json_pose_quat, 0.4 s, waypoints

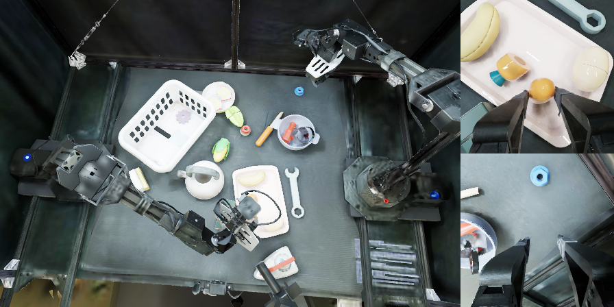R 316 -278 130, 1 0 -100, 73 -68 1, 31. L -112 -81 36, 48 -50 -72, -67 -74 7, 26. Camera -249 -24 942, 34 2 -94, 6 -100 0
{"right": {"position": [0.316, -0.278, 0.130], "rotation": [0.003, 0.918, 0.398, 0.003], "gripper": 0.031}, "left": {"position": [-0.112, -0.081, 0.036], "rotation": [0.165, 0.872, -0.319, 0.333], "gripper": 0.026}}

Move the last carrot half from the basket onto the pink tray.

{"right": {"position": [0.315, -0.278, 0.129], "rotation": [0.002, 0.918, 0.398, 0.003], "gripper": 0.032}, "left": {"position": [-0.117, -0.087, 0.036], "rotation": [0.178, 0.870, -0.317, 0.332], "gripper": 0.000}}
